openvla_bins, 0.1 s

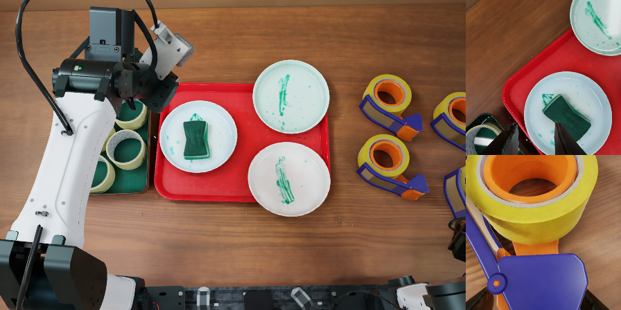R 514 159 837, 24 -41 88, 93 34 -10, 57. L -118 -139 732, 34 -18 92, 75 65 -15, 25. Camera 890, -2 -33 -94

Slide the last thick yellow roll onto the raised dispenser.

125 131 122 128 126 129 159 128 128 128 128 128 128 72
